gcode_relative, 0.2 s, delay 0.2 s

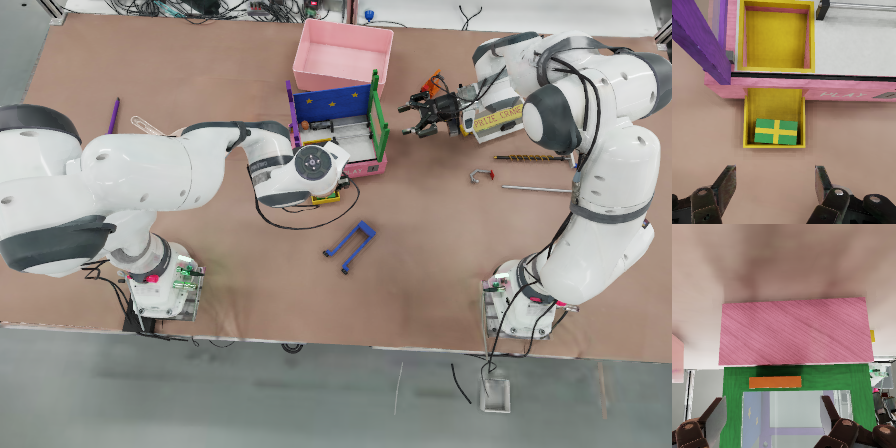R 473 -165 127, -15 92 -35, -99 -17 0, 76. L 216 56 142, 27 -3 -96, 23 -97 10, 65. Camera -207 10 1090, 32 1 -95, 5 -100 1

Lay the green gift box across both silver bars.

T1 G91 G1 X0.4 Y0.0 Z0.1 A0.0 B0.0 C0.0 S76.2
T2 G91 G1 X1.5 Y-2.0 Z-9.3 A0.9 B-0.7 C-0.7 S65.8
